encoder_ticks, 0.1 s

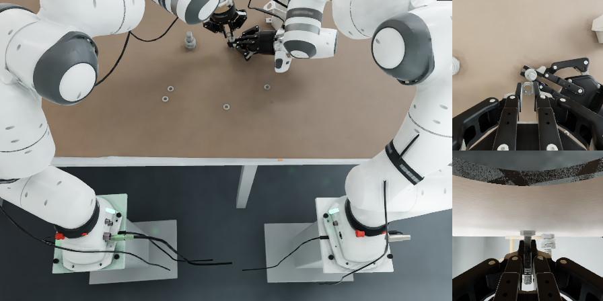R joints -1 25 25 -123 113 141 28, 557 -32 25, 33 85 -41, -93 36 -1, 10. L joints -29 19 -13 -106 4 139 -47, 542 -19 91, 16 -17 -97, 9 -98 18, 18. Camera -219 6 985, 37 -2 -93, 0 -100 2
2041,2334,2330,643,3329,3652,2364,10,1719,2265,1894,837,2098,3626,1518,18

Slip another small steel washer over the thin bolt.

2044,2339,2329,646,3322,3661,2368,0,1722,2288,1891,880,2096,3602,1538,0
